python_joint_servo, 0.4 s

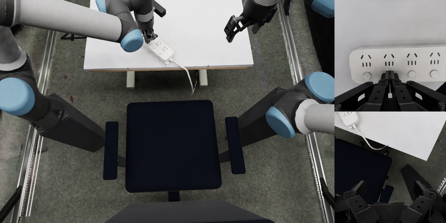R joints -203 -118 116 -90 -90 18, 150 -238 303, 0 1 -100, 34 -94 -1, 85. L joints -191 -70 113 -133 -90 -21, 332 88 52, 1 0 -100, -73 -69 0, 1. Camera -275 24 859, 30 -2 -95, -4 -100 1
right.servo_j([-3.548, -2.051, 2.032, -1.562, -1.562, 0.320])
right.gripper.move(0.085)
left.servo_j([-3.337, -1.214, 1.964, -2.322, -1.567, -0.359])
left.gripper.move(0.001)

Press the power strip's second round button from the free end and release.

left.servo_j([-3.337, -1.226, 1.957, -2.301, -1.567, -0.359])
left.gripper.move(0.000)
